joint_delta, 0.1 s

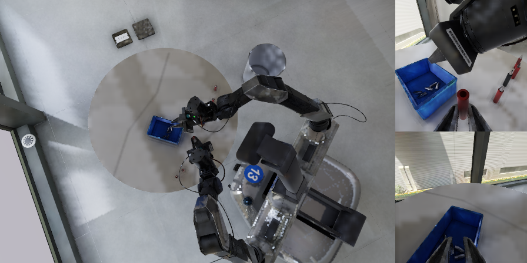R joints 42 118 -101 -8 -13 -17, 509 26 536, 67 49 -56, 59 -80 0, 15. L joints -46 99 -55 -33 17 14, 401 38 520, 66 -47 -59, -58 -82 1, 10. Camera 313 165 1508, 9 -16 -98, -86 -51 0

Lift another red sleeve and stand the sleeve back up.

R499419612466501501501 L495511501486514495490
